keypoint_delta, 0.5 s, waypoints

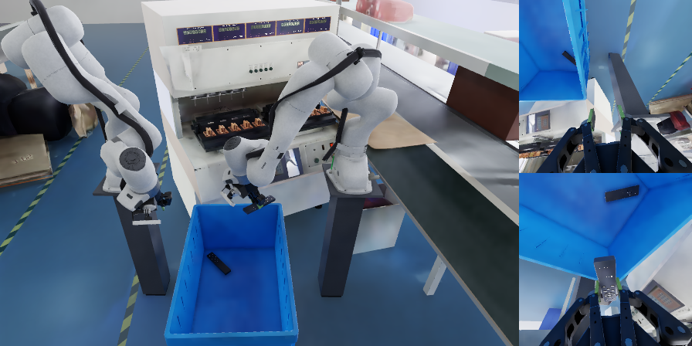R -9 857 1061, 25 95 20, -63 0 78, 35. L -378 755 910, -10 88 46, -98 0 -21, 51. Camera 800, 0 55 83, 100 0 0

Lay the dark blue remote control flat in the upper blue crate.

R497705490479499525524499472 L500500500504500499495500498
